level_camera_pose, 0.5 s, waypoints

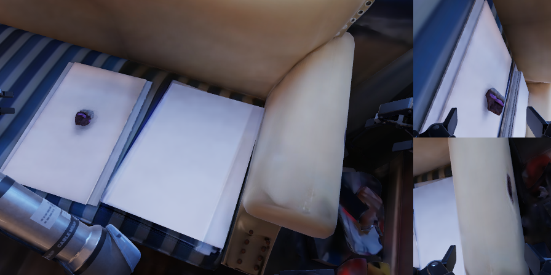R 381 511 239, -37 91 20, 80 42 -43, 87. L -645 762 476, 82 50 27, 47 -87 15, 88. Camera 875, 1 91 42, 100 -1 0
R595628310463591520580542457087 L339691369582550527547413515088

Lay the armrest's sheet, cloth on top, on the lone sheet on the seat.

done
